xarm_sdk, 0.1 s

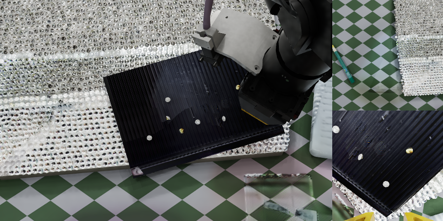R 281 -101 95, 10 14 -99, 86 -50 1, 19. L 267 278 318, 46 2 -89, 2 -100 -1, 94. Camera 8 5 718, 38 1 -93, 0 -100 -1
right.set_servo_cartesian([280.9, -100.8, 95.0, 179.3, -9.8, 59.9])
right.set_gripper_position(172)
left.set_servo_cartesian([266.7, 278.5, 318.3, -179.5, -27.3, 1.1])
left.set_gripper_position(850)

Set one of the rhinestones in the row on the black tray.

right.set_servo_cartesian([283.6, -100.7, 78.9, 180.3, -9.2, 66.4])
right.set_gripper_position(186)
left.set_servo_cartesian([266.7, 278.5, 318.4, -179.5, -27.4, 1.1])
